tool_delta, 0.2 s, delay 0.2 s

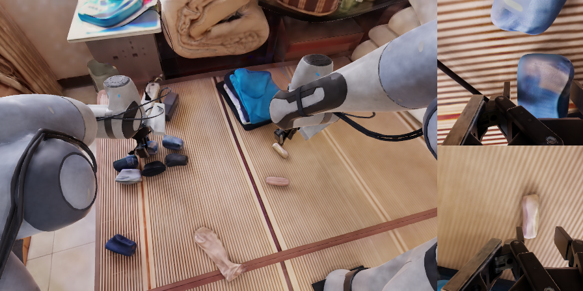R 247 704 508, 0 100 0, -80 0 -60, 42. L -285 780 515, -1 100 0, 16 0 -99, 71. Camera 794, 0 83 56, 100 0 0

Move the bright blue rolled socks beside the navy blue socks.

R500500500500500500501 L500501500500500500460
